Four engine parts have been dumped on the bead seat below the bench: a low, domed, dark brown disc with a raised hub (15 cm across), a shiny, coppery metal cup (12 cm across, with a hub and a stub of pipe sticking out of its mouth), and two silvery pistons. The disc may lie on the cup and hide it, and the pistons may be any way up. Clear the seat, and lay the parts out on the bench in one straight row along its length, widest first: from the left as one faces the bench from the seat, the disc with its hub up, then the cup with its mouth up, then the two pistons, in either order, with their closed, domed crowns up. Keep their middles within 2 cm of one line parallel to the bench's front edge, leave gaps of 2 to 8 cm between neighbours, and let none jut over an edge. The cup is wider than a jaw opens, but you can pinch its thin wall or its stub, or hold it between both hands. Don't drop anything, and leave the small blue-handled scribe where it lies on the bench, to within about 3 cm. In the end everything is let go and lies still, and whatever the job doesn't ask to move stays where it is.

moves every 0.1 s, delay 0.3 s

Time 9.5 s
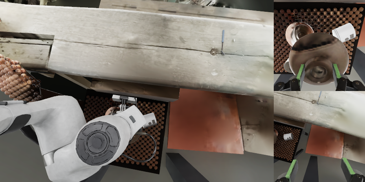C579 R587540238496593538598497519091e583477094 L484642241502600500599498489063e437481209

R452573510489460492500 L458414548501501503490
R453575511490460491500 L457421554502501503490
R454576512490460490500 L458427561502501503490
R455577513491460489500 L459438569
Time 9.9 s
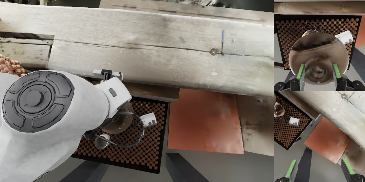C579 R569560238489596524582495557091e592467108 L475620255503600498599497488063e421469202

R455577515492461488500 L461447575
R456579517493461488500 L461461581
R457581518494462488500 L462473585
R458584518495463488500 L464486589
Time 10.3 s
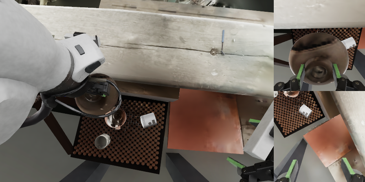C579 R552584237491599510548496587091e589456139 L461602274501600499599499487063e414464197

R458586518496465488500 L465495591
R458588517498468489500 L465501591
R458589517499471490500 L465503590
R459590516499476492500 L470509577
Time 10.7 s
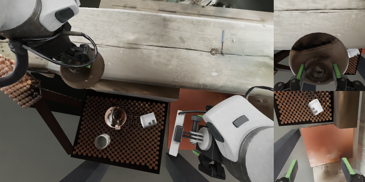C579 R541604238500600503517497599091e575455164 L452598294501600500599499488063e411468203

R460590516500479493500 L474515564
R460591517500484495500 L482521543
R460591517501487496500 L487524528
R461588517501491497500 L490516519
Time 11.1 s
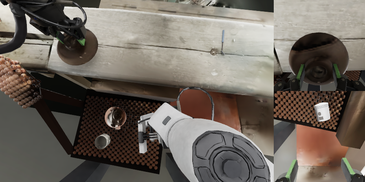C579 R528631240510600502486500599091e551469188 L443606317502600500599498487063e409481218

R462586516501494498500 L491507516
R465576514501497500500 L491497517502500503490
R469568514 L490499514502500503490
R476551513 L490502513502500503490
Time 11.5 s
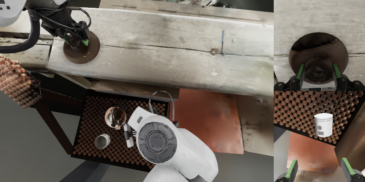C579 R518655242514599502474502597091e534489200 L442616320503600497599497487063e409489225

R500500500500500500500 L500500500500500500490
R500500500
R501492500
R500494501
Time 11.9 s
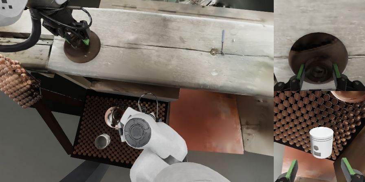C579 R512670243515599502472502596091e527503205 L443616321502600498599497487063e409489225

R500494501
R500494501
R499503502 L499500500500500500518
R499511503501501501500 L499500500500500500518
R498524505502502501500 L499500500500500500518
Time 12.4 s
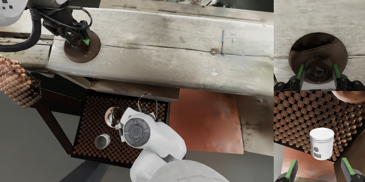C579 R512671243515599502471503596091e527504205 L443616321502600498599497487063e409489225

R497536507503502502500 L499499500500500500511
R497542508503502502500 L497487502
R499543508503501502500 L496475503
R500541508 L495454503
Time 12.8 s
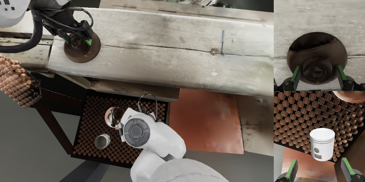C579 R512674243515599502472502596091e526507206 L444617320503600497599497487081e410489225

R500539509 L495435501
R500534509 L494426498
R500530510 L494424496
R499521509 L493438494498500501511
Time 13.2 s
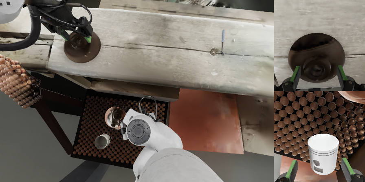C579 R513683242514599502473502596091e524516208 L444612322504600499599496487081e410487224

R498513509 L493454494498500501511
R498507508 L493473494498500501509
R498504507 L494486495
R499503506 L494492495
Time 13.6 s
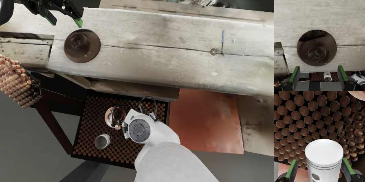C579 R513691243514599503472501596091e523523209 L444591322503600500599497487091e410480217

R499503506 L495494495
R500503505 L495494496
R500503503 L495494496
R500502501 L495494497
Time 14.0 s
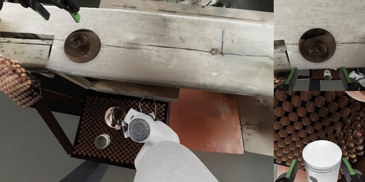C579 R513691244514599504473500596091e523524209 L444589322503600500599497487091e410478216

L496494499
L498495500
L499497500
hold
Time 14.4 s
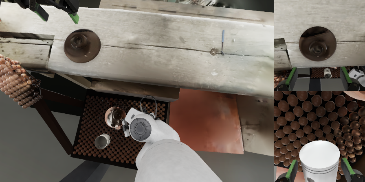C579 R513692245513599504473499596091e523525210 L443588321503600498599497487091e409478216

hold
hold
hold
R500499499499500500460
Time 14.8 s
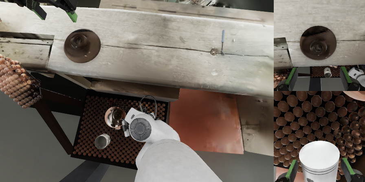C579 R513692245513599504473499596091e523525210 L443587321503600498599497487091e409477215

R500499499499500500460
R500499499499500500460
R500499499499500500460
R500499499499500500460
R500499499499500500460
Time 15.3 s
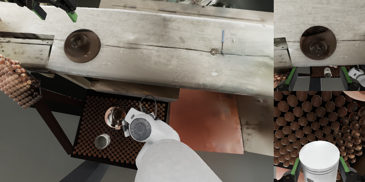C579 R513692245513599504473499596074e523525210 L443587321503600498599497487091e409477215

R500499499499500500460
hold
hold
hold
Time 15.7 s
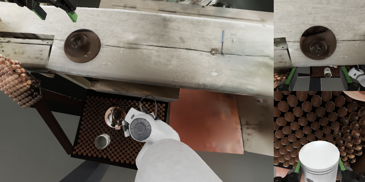C579 R513692245513599504473499596069e524525210 L443587321503600498599497487091e409477215

hold
R500490499
R500480499
R499461501
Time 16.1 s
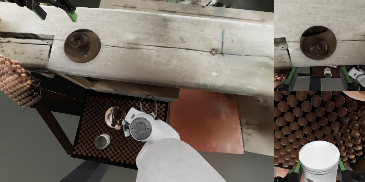C579 R513692245513599504474499596069e524524210 L443587321503600498599497487091e409477215

R499444502
R496425507499501501490
R493412511499501502490
R491404514498501504490
R490401515497501505490
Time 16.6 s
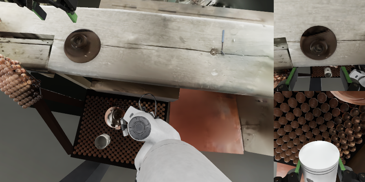C579 R511683247512599504474499596069e527515209 L442587321502600498599497487091e409477215

R493401513497501508490
R496401511497502510490
R500402507496503513490
R502403504496504516490
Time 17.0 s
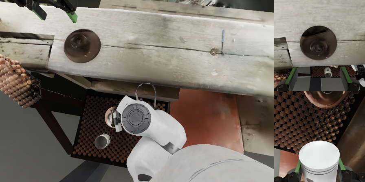C579 R505657255507600503477499597069e537496208 L442587321502600498599497487091e409477215

R504404501496504519490 L500504493
R506404500496505520490 L501509485
R510408506496506525490 L501519467
R512412513497507529490 L501526451
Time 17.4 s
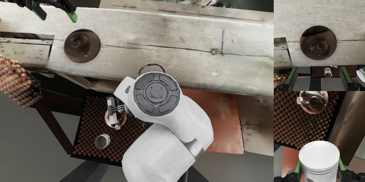C579 R503629261490600500482499598069e557478204 L442588321502600497599497487091e409477215

R517427529499509535490 L500531434
R521440542500510540490 L500533423
R522462556502511544490 L500535417
R519476567502512547490 L500536415502497501500
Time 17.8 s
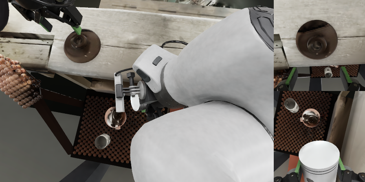C579 R504605265465594497489499599069e574467196 L443595313502600497599497486091e409476214

R513489578503512550490 L501537416502497501460
R508497586503513553490 L501539418502497501460
R506505587503513553490 L502542423503497501460
R505509585503514551490 L502545428503497501460
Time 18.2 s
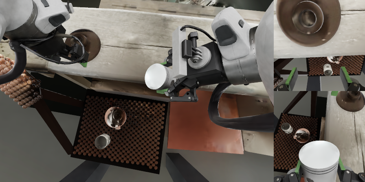C579 R515592279432574504502496600069e594469196 L444610292503600496599497486090e409471208

R502520570502512542490 L505552437503498501460
R499530556502510533490 L509560446502498501462
R492539537501507521490 L512570459501497501473
R488542522500504513490 L514579470501497501483
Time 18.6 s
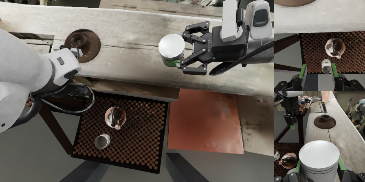C579 R523593303406531516516497599069e619496209 L445627266502600498599498487045e414472208

R486537512500502507490 L514583482501497501494
R486530507500500504490 L513585491
R487523504 L512577500
R489520502 L511569506
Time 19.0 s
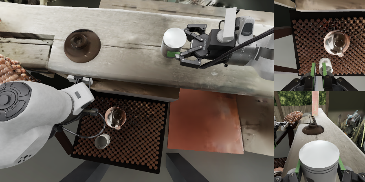C579 R524603311404515523523500597069e627516215 L448647252501600498599499488018e423482216

R490519499 L509553510502498500500
R490519498 L507540511503498500500
R490517497 L506523511503497500500
R489515496 L504512510502497500500
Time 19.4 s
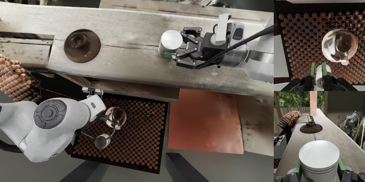C579 R523607313404514523524499597069e626521217 L450667249500600497599500487018e433498224

R489513496 L504505509502497500500
R489512495 L503501508502497500500
R489511495 L503501507502497500500
R490511495 L502501506501497500500
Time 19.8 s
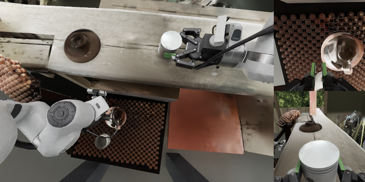C579 R523608313404513524524499597069e626522217 L451673251500600498599500487018e436505227

R491510497 L502501504
R494507499 L502501502
R497503501
hold
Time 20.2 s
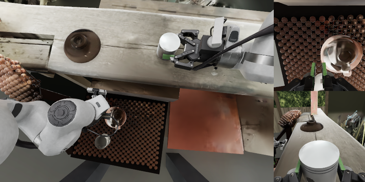C579 R521610312403514522522500598069e625523218 L451673252500600499599500489018e436505227

R502498501
R502498501
R501498500
R501498499
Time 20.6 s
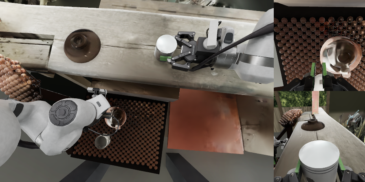C579 R520611312403513521521500598069e623524219 L452673252500600500599500490018e437505227

R501499499
R501499498
R501499498
R501499498
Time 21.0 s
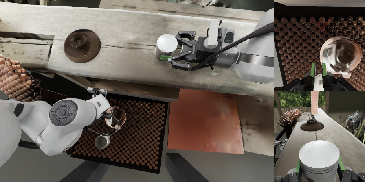C579 R520611312403513522522500598069e623524219 L452673252500600500599500490018e437506227

R501499498
R500499498
R500499498
R499499498
R499499498
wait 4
R500499500500500499523 L500507498
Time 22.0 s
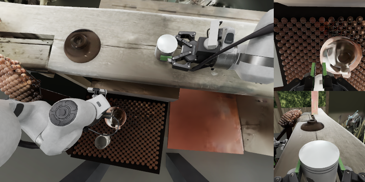C579 R521611312403513522522500598069e624524219 L452673252500600500599500490018e437506227

R500499500500500499523 L501514496500498500500
R500499500500500499523 L501521494
R500501500500500499515 L503526494501497500500
R509502497499500499506 L504527496
R517502496 L505526498
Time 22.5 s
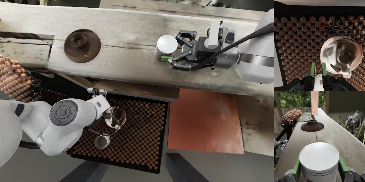C579 R520610312403513522522500598085e624523219 L451675251500600499600500491018e437507227

R531499493 L504524501
R542497489 L503522503
R540487488 L503520503
R533477488 L502519503
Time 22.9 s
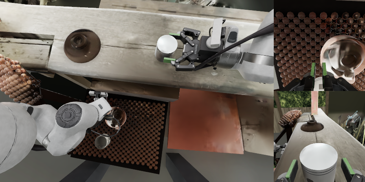C579 R524609312403513523523500597091e626521217 L452682249500600498600500492018e439513228

R519462489499497498500 L502514503
R507450491498497498500 L503510503
R499448493498497497500 L503506502
R497451494497498497500 L502504502
